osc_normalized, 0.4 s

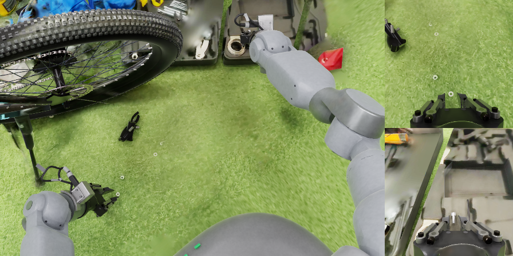R 613 -543 58, 51 -30 -81, -51 -86 0, 17. L 457 74 26, 0 -46 -89, -100 0 0, 22. Camera 159 18 1390, 23 -17 -96, -60 -80 0

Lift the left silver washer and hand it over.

[-0.003, -0.001, -0.001, 0.000, 0.000, 0.000, 0.63, -0.002, -0.007, -0.079, 0.000, 0.000, 0.000, 0.54]
